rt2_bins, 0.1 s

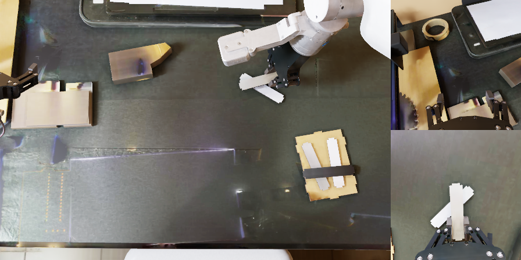R 484 -113 29, -6 23 -97, 96 27 0, 17. L 458 335 136, 78 -18 -60, -24 -97 -3, 71. Camera 151 15 856, 27 2 -96, 1 -100 -2

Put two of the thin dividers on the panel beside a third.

0 128 127 129 128 128 113 250 128 128 128 128 128 128 0
